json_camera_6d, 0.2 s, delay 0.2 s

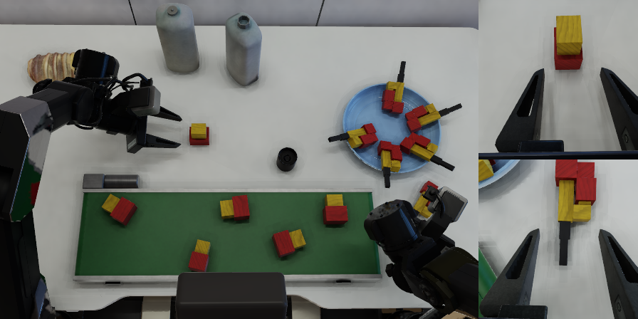R 324 107 844, 38 -31 87, 82 54 -17, 52. L -126 -55 895, 83 19 52, 0 94 -35, 52. Camera 865, 2 -35 -94
{"right": {"position": [0.324, 0.107, 0.844], "rotation": [0.419, -0.781, -0.463, 0.824, 0.541, -0.166], "gripper": 0.052}, "left": {"position": [-0.126, -0.055, 0.895], "rotation": [0.558, -0.292, -0.777, 0.004, 0.937, -0.350], "gripper": 0.052}}

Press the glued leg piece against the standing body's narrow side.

{"right": {"position": [0.338, 0.101, 0.872], "rotation": [0.430, -0.779, -0.456, 0.812, 0.554, -0.182], "gripper": 0.052}, "left": {"position": [-0.126, -0.055, 0.895], "rotation": [0.558, -0.292, -0.777, 0.003, 0.937, -0.350], "gripper": 0.052}}
